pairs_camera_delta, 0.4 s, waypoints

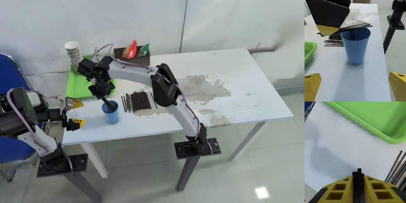R -248 -30 933, -27 39 88, 74 -50 45, 13. L -327 54 893, 90 -4 43, 32 74 -59, 94. Camera 851, 1 -62 -79

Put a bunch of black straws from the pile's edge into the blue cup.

R: position x=-11 y=-33 z=-13 rotation rx=+5.1 ry=-5.4 rz=+6.5 grip=-13 | L: position x=+0 y=+0 z=+0
